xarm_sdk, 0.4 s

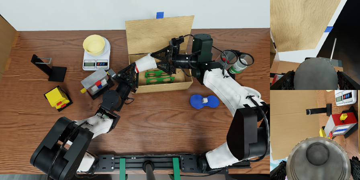R 405 -30 232, 19 95 -23, -4 -22 -97, 66. L 379 51 214, 89 -45 8, 4 24 97, 48. Camera 64 34 799, 35 3 -94, 1 -100 -3
right.set_servo_cartesian([405.3, -29.7, 231.7, -103.1, -0.1, -11.4])
right.set_gripper_position(623)
left.set_servo_cartesian([379.2, 50.8, 213.6, 85.6, 13.1, 61.9])
left.set_gripper_position(453)

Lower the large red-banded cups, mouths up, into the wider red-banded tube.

right.set_servo_cartesian([405.3, -30.7, 231.7, -103.1, -0.1, -11.4])
right.set_gripper_position(575)
left.set_gripper_position(675)
